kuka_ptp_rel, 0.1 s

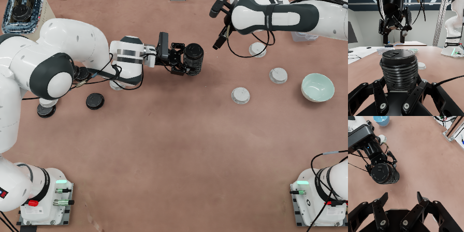R joints 11 22 20 -109 10 139 -38, 563 -158 183, 5 29 -96, 88 -47 -10, 89. L joints -32 48 -6 -97 -110 125 147, 521 -61 102, 1 -97 -23, -100 -1 -1, 84. Camera -97 15 1034, 36 1 -93, 0 -100 -1

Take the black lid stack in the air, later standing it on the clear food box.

R: PTP_REL {A1 -2.61, A2 0.61, A3 2.65, A4 -1.47, A5 5.38, A6 2.29, A7 -7.13}
R: GRIP(88.8)
L: PTP_REL {A1 0.70, A2 -1.61, A3 0.07, A4 -2.65, A5 -0.02, A6 -0.82, A7 0.90}
L: GRIP(72.9)
